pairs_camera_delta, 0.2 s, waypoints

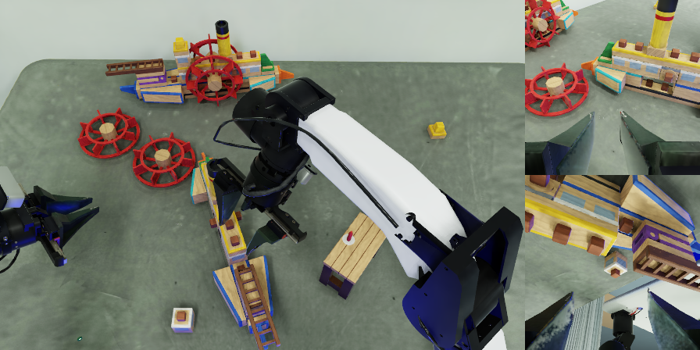R -38 89 615, -41 74 53, 67 64 -38, 56. L -276 51 648, 70 -24 68, 65 62 -45, 20. Camera 708, 0 -58 -81

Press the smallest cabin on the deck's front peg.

R: position x=+0 y=+20 z=-9 rotation rx=+6.4 ry=+0.8 rz=-9.0 grip=+1 | L: position x=-4 y=-1 z=+5 rotation rx=+0.8 ry=+0.6 rz=+0.2 grip=-1
